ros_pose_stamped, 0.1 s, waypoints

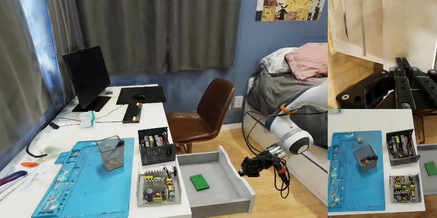R 466 -140 -107, 28 80 -54, 18 51 84, 1. Camera -1 456 535, 83 -38 -40, -43 -90 -2
pose: {position: {x: 0.4656, y: -0.1400, z: -0.1074}, orientation: {x: 0.149, y: 0.864, z: 0.474, w: 0.080}}
gripper: {position: 0.0006}

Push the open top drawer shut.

pose: {position: {x: 0.4641, y: -0.1412, z: -0.1047}, orientation: {x: 0.150, y: 0.864, z: 0.474, w: 0.082}}
gripper: {position: 0.0004}
